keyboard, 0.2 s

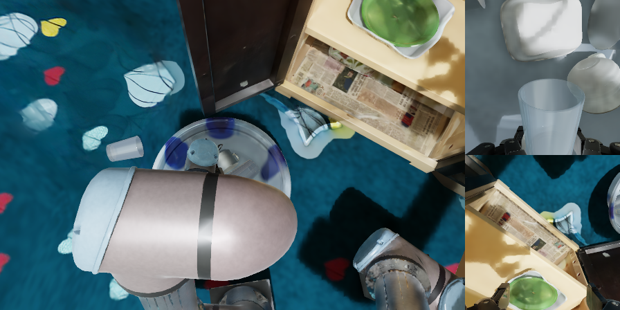R 463 479 237, -10 88 46, -99 -3 -17, 87. L -145 1024 100, -25 92 -31, 34 -22 -91, 56. Camera 1101, 0 97 25, 100 0 0

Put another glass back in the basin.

L> f9 x40
